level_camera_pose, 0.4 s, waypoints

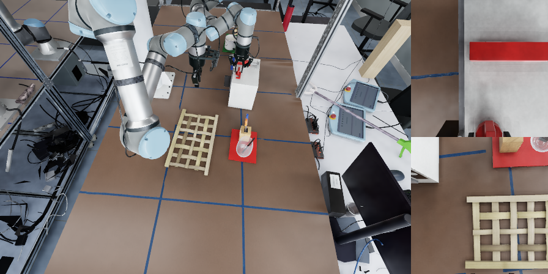R -29 713 828, 0 100 0, -19 0 -98, 39. L 206 788 1030, 0 100 0, 98 0 -19, 35. Camera 1014, 1 82 57, 100 -1 0
R493678457500600500481500402039 L551697508500600500598500481035

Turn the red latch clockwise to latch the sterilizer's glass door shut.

hold
